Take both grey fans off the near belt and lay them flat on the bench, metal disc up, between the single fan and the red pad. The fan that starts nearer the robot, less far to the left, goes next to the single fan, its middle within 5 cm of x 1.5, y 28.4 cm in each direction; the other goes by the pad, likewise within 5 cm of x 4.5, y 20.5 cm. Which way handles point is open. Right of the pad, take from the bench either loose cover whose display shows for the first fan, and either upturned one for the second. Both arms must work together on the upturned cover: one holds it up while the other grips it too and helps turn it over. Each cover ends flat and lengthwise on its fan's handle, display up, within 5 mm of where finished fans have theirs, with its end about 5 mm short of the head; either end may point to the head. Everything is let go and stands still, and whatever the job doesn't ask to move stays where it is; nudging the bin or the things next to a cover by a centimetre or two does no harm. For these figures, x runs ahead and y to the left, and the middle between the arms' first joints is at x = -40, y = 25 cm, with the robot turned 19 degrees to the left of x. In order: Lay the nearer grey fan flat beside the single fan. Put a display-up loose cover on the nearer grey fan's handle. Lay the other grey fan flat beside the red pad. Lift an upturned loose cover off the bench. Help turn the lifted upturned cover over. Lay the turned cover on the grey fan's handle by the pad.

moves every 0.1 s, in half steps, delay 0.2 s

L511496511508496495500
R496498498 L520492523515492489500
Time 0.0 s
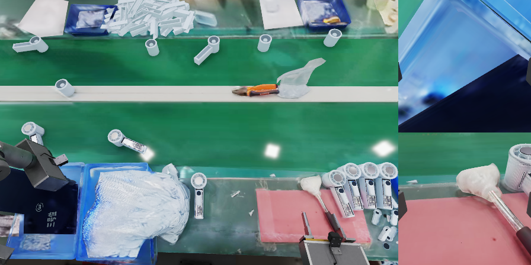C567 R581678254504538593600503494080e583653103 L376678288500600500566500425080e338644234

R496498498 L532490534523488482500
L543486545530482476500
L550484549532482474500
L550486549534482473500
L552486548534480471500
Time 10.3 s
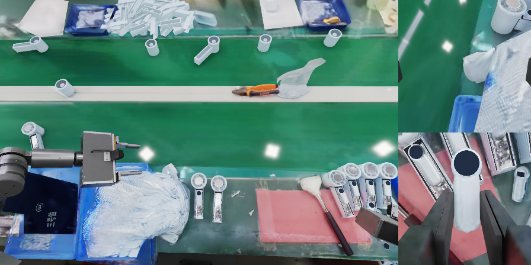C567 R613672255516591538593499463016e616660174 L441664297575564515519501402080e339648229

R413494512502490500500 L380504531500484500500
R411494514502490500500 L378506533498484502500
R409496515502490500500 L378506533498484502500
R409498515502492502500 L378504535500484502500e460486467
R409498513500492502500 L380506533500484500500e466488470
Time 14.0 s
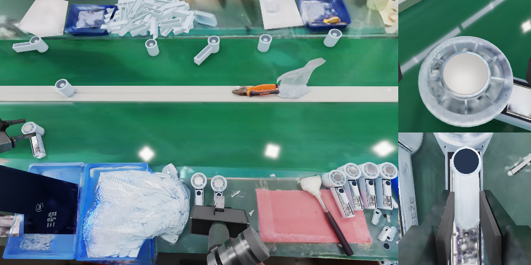C567 R506686263504590543600500491015e556666199 L319688339554564554570500429080e313626228

R500504500 L500500500500498500460
L500500498500500500460
L500500500500500498460
L500500502500500500460
L500500500500500500460
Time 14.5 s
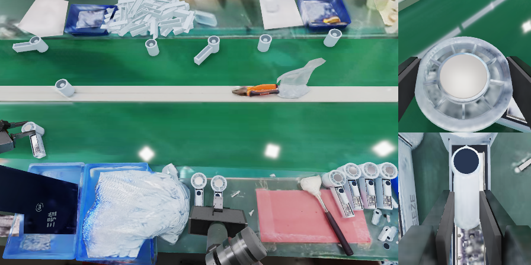C567 R505688263504590543600500491015e556666198 L319689339554564554571500429051e314627228

hold
hold
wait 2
R502500500500502500519 L500474506
R500500500500502500519 L501450510
R500500500500500500505 L509418513
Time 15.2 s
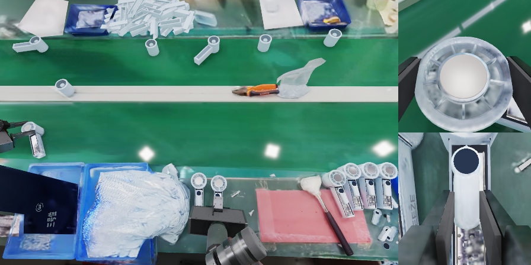C567 R505688263504590543600500491022e556666198 L319688339554564554571500429051e313626228

L517394513
R500486498 L554416496502506502490
R500472496 L591446477502510502490
R504462496 L610476464500510502490
R506454496 L615492460500510502490
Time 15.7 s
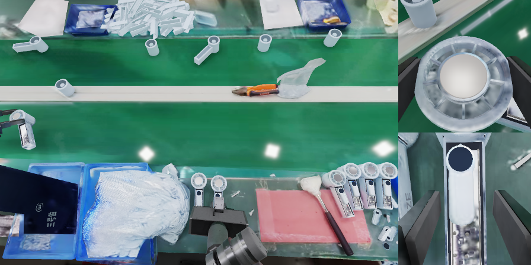C567 R506687262505591542599499490034e556666198 L328667341555564554570500428051e310625225

R516454495502502500518 L617498458500510500490
R526458496502504500518 L619498457500510500490e527548480
R548468497500506502500e527494518 L619496459500510500490e531544488
R568478495500510502500e541500511 L622494461502510500490
R582488500502512500500 L620494461502510500490
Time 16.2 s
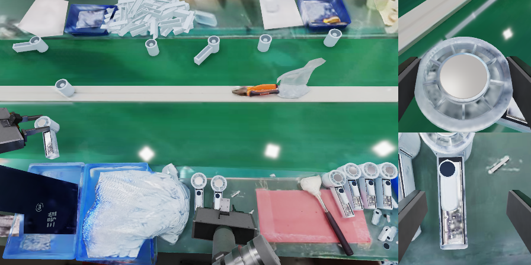C567 R510676260505590542599500488052e556663203 L359663331559564549563500423051e313636218

R584494498500512500500 L621494459500510500490
R586496496500512498500 L620494461500510500490
R586496496500512498500 L622492461500512500490
R588496496500512500500 L624492461500512498490
R588496498500512500500e545508479 L624494461502510498490e559534516
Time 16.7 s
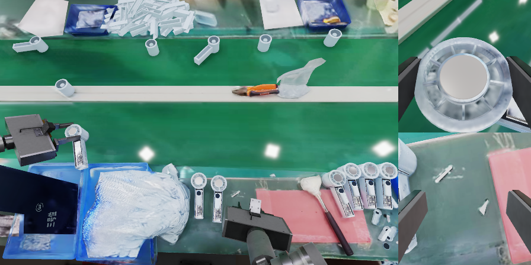C567 R530672260509590542598500478052e568664203 L390661321563564544557501418051e322644218

R588498496500512500500e543506479 L624496461500510500490e565534517
R586498494498512500500 L626496463500510498490
R588498494498512498500 L626494465502510498490
R588498496500514500500 L624496463500510500490
R588500494500514500500 L626498463500510500490
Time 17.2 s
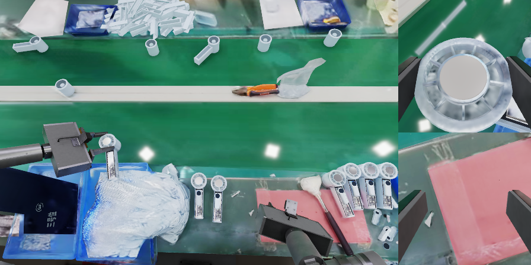C567 R553671259513591540595501468052e581665199 L422661311566565539550501413051e337652222

R590500492500512500500 L626496463502512498490
R588500492500512498500 L626498463500512498490
R588502492498512498500 L624500465500510498490
R588502492498512500500 L626500465500510498490
R590502492500512500500 L626502463500510500490
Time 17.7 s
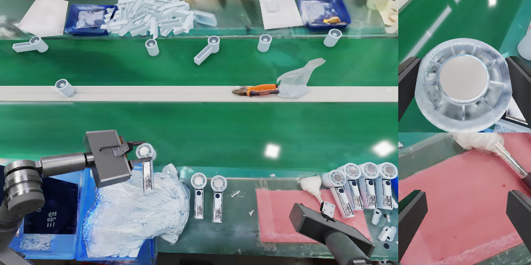C567 R575671257517591538591501458052e594665192 L453661302569564533542502409051e357656227

R587504490500512498500 L626498463500510500490
R587506490498514498500 L626500461500510498490
R587504490498512500500 L626498463500510498490
R587504490498512500500e557482460 L624500463500510500490
R589504488498512500500e557480460 L624500463500510500490
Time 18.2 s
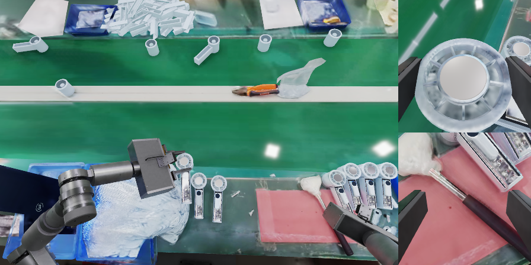C567 R598671255521591536586501449052e607663184 L485662293571564527534502406051e379656230

R589504488498512498500 L624498463500510498490e571474517
R589506488498514498500 L624498465500510498490e568468519
R587504490500512500500 L618504467500510502490
R581512488500512500500 L596524471500506500490
R577518488498514500500 L577540476500506498490
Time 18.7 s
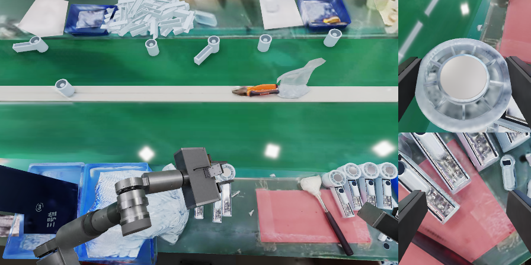C567 R620672253524591533580501440052e618659174 L517664284574564521526502403051e398652233

R549536490498506500500 L543562485e515500491
R526548494 L518576493e497510490
R509544491 L506570498
R502534494e502500478 L502558498
R500516498e505498490 L500530498
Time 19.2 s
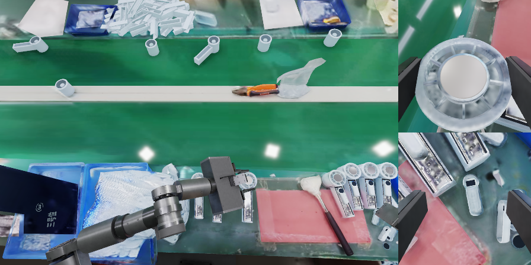C567 R634680252527591532576500435052e622658165 L532676280575563518523502403051e407650230

R500506496 L498510498
hold
hold
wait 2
R504516496500490500475 L500506500
R508530493500478500475 L500512500
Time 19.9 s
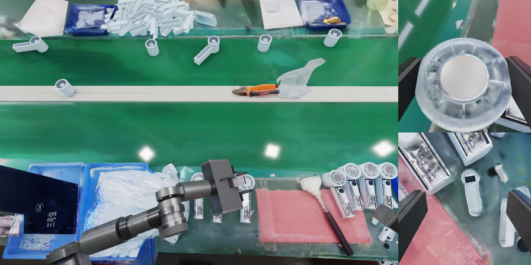C567 R634683252526591532577500436052e622658161 L532682280575564518523501403051e406652229

R509540487498476500492 L500512500
R509544485498478498500 L498512500
R507544487498488498500 L498512500500500498490
R503544492 L500514500
R498534496 L498514498
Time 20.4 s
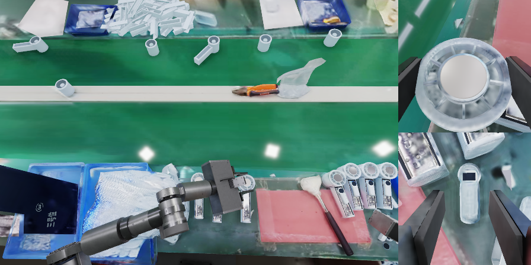C567 R636691251521591536587500450028e623656152 L532684279575563518522502403051e406652228

R498528496 L500512498500498498490
R498516498498500502482 L500508500500498498521
R498504498498500502482 L498506498498500500521
R500500502500500500493 L498500500498500500513
R500500500500500500494
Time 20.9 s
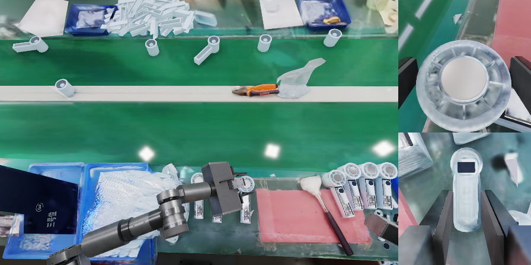C567 R637697250521591536587500451017e622657148 L532686279576562519523501403064e405654227

R500500500500500500494
R500500500500500500504
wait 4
R500494496 L498490500
R497488492 L496480498
R498472494 L494466498
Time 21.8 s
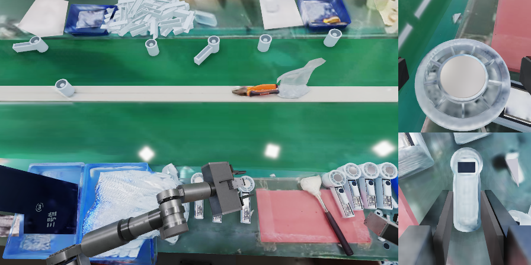C567 R636697250521591536587500451017e622657149 L532686279576562518523501403071e405654227

R500456496 L492458499
R500434500 L492452499
R500418502 L490450497
R488416507504496498500 L490448495
R473422510506492500500 L491448491
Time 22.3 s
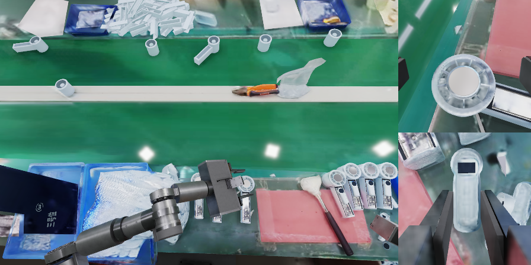C567 R635687248519592534587500451017e625655151 L530677278576563518523501403071e404652229

R449442512510474501500 L493454488502510496470
R431458515514458503500 L493462486501518492470
R415476510512454505500 L489466489499520490488
R407484511512452505500 L489466487499524488500
R405488511512452505500 L489466485499526486500
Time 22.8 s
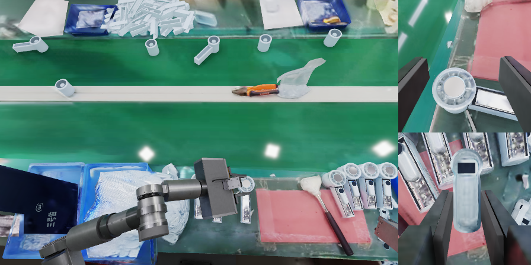C567 R621671250508589545596505473017e628653156 L528665274579560511514499401044e401650233

R403488511510454505500e502500494 L489466483499526488500
R403486511510454505500e502498502 L487468483501524488500
R403486511512452505500 L489468481499524486500
R403486511513452507500 L491474481499524488500
R403486511512452505500 L493478484499524490500
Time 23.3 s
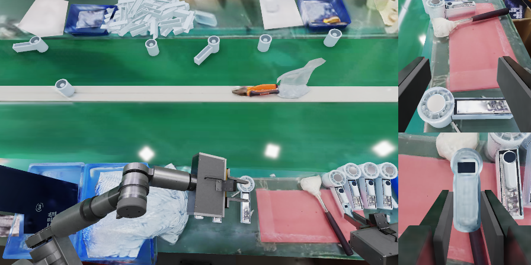C567 R595667254481583553597509520017e627654155 L525655268587549489488499401042e394646240

R403484513512452505500 L501490486499518492500e495480520
R403482513513452507500 L507500489500510494500e499486512
R403482515513454507500 L507512491
R401484515512452505500 L512514495
R401488517514452505500 L508508497
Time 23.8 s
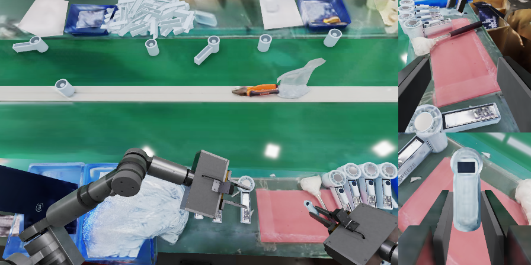C567 R569663257453575547577509563017e623656164 L525652264587542475472500404042e392643244

R401492519513452507500
R409506519511456507500
R417514522510460505500 Le493494509
R439516514508468505500 Le493492509
R457512511506478504500
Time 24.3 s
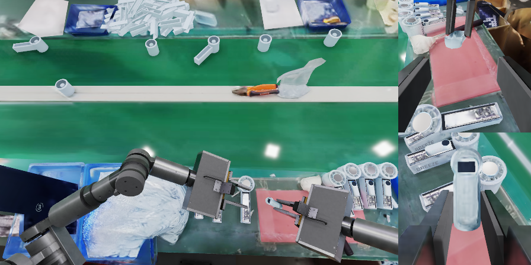C567 R544663261433568529542502591017e615660179 L526654264587541474472500404042e393643244

R480508505502490502500
R494500502
hold
hold
hold
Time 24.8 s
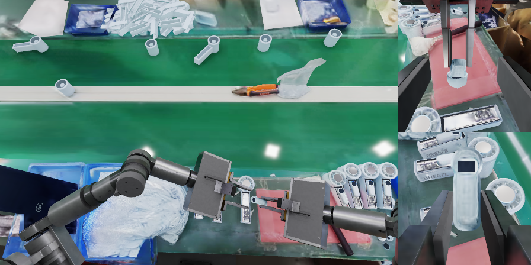C567 R536665262428565522529500596017e611661184 L526654264587541474472500404042e393642244

hold
L504516502
L508530503
L514534501
L516534499
L518526497
L520518497
L522512494
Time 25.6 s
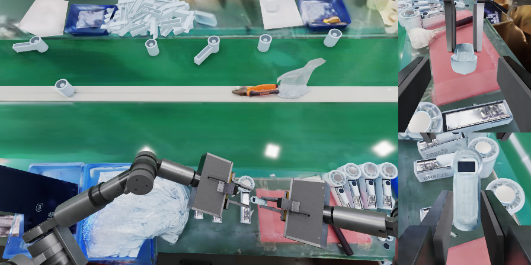C567 R536665262428565522529500596017e611661184 L528662265587542475472500404042e395643243

L522510492
L512504493500500500472
L504500498500500500472
L502500500500500500490
L500500500500500500495
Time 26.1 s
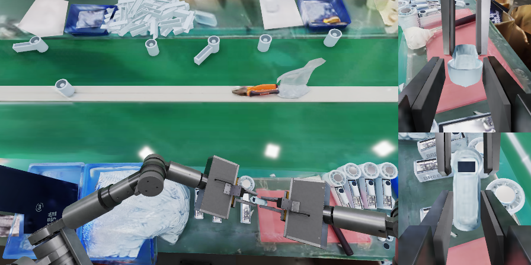C567 R536665263428565522529500596017e611661184 L532664264587542475472500404021e398643242

hold
hold
L500500500500500500506
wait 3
R500500500500500500522
R500500500500500500522
R500500500500500500508
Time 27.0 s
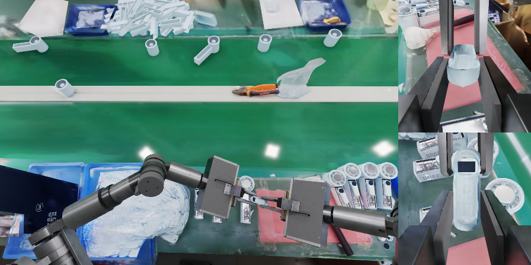C567 R536665263428565522529500596024e611661184 L532664264587542475472500404018e398643242

hold
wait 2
L500500500482492505500
L500500500465484511500
L500498500441472516500
L500500500419460522500
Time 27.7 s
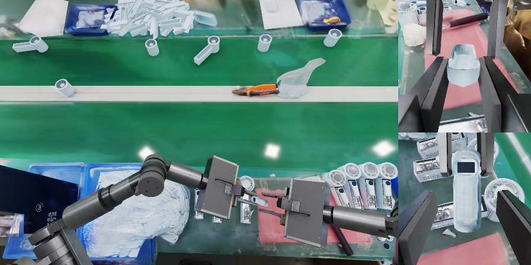C567 R536665263428565522529500596039e611661184 L533664263587542474476490403018e399643241

L502500500414458524500
L502500498410458527500
L500500498410456527500e498498502
L500498500410456527500e494498504
L498502500410458527500
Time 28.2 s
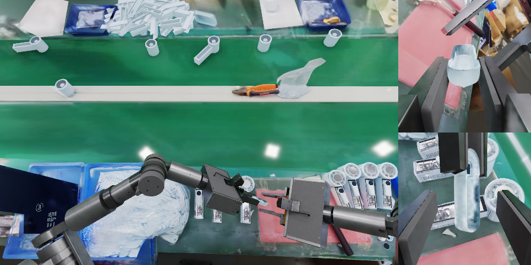C567 R536665263428565522529500596039e611661184 L533664263587541475521421442018e400644240

L500500502410456527500
L502500500410456527500
L502498498410456525500
L502498498410456525500e492498507
L500500498410456527500e491492511
